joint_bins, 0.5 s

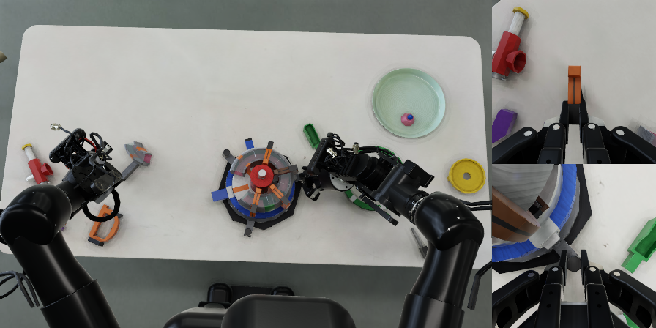R joints 82 -15 -40 63 -86 8 20, 407 -104 45, 17 42 -89, 91 -42 -2, 19. L joints -93 32 61 -82 -13 17 24, 403 428 88, 33 37 -87, 74 -67 -1, 13. Camera 140 29 1358, 21 1 -98, 5 -100 0

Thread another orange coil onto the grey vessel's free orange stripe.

121 152 128 76 124 131 163 50 128 127 130 128 127 128 127 0
